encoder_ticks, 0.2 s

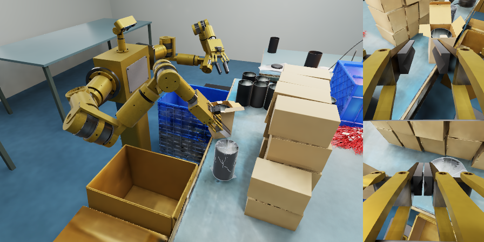R joints 10 36 35 -75 82 94 20, 625 -351 202, 54 36 -76, 31 -92 -22, 2. L joints 0 73 -58 -102 -64 98 -26, 514 112 272, 48 -72 -50, -84 -55 0, 29. Camera 695 -1071 736, -28 78 -56, 94 34 0
2167,2454,2446,1194,2984,3114,2276,2,2053,2874,1393,888,1320,3159,1750,29

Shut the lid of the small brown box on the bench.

2167,2457,2445,1155,2978,3110,2403,4,2053,2874,1393,888,1320,3159,1750,29
